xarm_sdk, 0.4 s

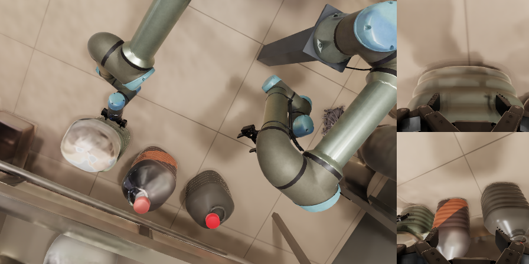R -479 -282 458, -62 30 -72, -43 -90 0, 87. L -738 359 108, -59 7 -81, -11 -99 0, 87. Camera -314 85 1531, -18 -14 -97, 43 -90 5
right.set_servo_cartesian([-479.5, -282.0, 458.0, -179.9, 43.8, -25.7])
right.set_gripper_position(849)
left.set_servo_cartesian([-738.4, 358.7, 108.1, -179.9, 36.2, -6.3])
left.set_gripper_position(846)

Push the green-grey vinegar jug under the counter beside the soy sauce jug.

right.set_servo_cartesian([-479.5, -282.1, 458.0, -179.9, 43.8, -25.7])
right.set_gripper_position(850)
left.set_servo_cartesian([-749.8, 362.8, 119.6, -180.1, 37.2, -4.7])
left.set_gripper_position(845)
